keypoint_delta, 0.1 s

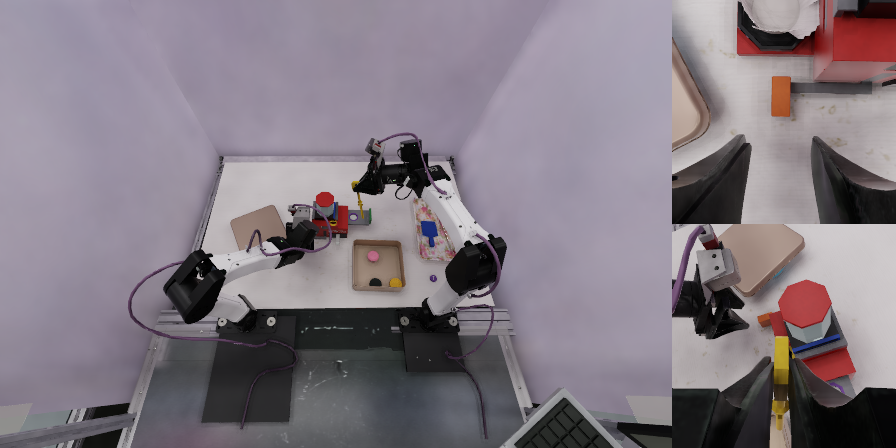R 72 645 521, -91 35 22, 30 22 93, 8. L -119 868 448, 0 65 76, 100 1 -1, 45. Camera 945, 1 86 51, 100 -1 0

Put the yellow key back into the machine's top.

R479509504490462485479454472 L500500500504500500495500500
